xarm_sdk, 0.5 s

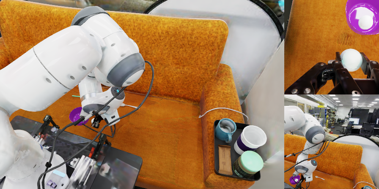R 356 43 108, -7 47 -88, 98 19 2, 37. Camera -74 -383 1065, 57 20 -79, 33 -94 0
arm.set_servo_cartesian([355.7, 42.7, 107.9, 178.7, -28.3, 101.5])
arm.set_gripper_position(354)

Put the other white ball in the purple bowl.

arm.set_servo_cartesian([386.6, 178.9, 135.2, 180.0, -28.2, 114.7])
arm.set_gripper_position(347)
